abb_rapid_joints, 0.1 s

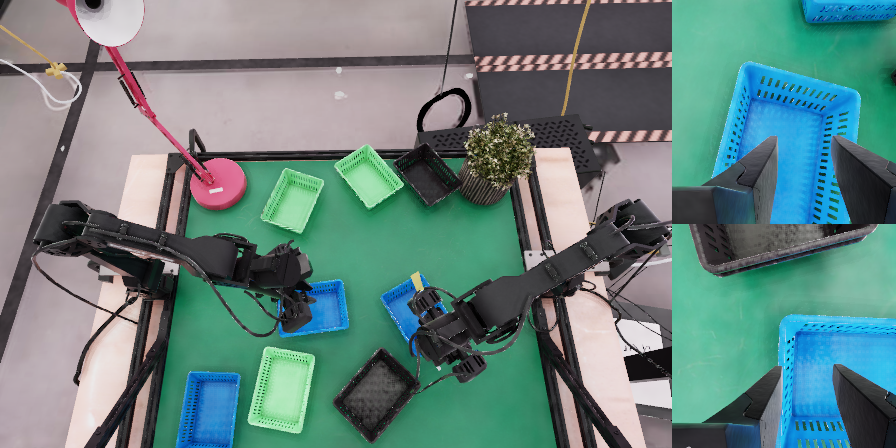R joints 27 89 65 -50 2 -5, -141 -165 104, -9 26 -96, 85 53 7, 26. L joints -8 86 57 -27 -4 -29, -48 86 128, -2 -57 -82, -92 -31 23, 27. Camera -265 2 1005, 40 3 -92, 0 -100 -3
T_ROB_R: MoveAbsJ [27.2,88.7,64.5,-49.8,2.3,-5.3], vmax, fine, tool0;
T_ROB_R: g_MoveTo 25.9;
T_ROB_L: MoveAbsJ [-8.1,85.8,56.9,-26.9,-3.9,-28.8], vmax, fine, tool0;
T_ROB_L: g_MoveTo 26.7;

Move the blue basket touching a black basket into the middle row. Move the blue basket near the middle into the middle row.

T_ROB_R: MoveAbsJ [29.4,89.2,65.3,-52.4,4.8,-2.8], vmax, fine, tool0;
T_ROB_R: g_MoveTo 27.4;
T_ROB_L: MoveAbsJ [-4.7,84.4,55.9,-27.8,-0.8,-24.0], vmax, fine, tool0;
T_ROB_L: g_MoveTo 27.6;
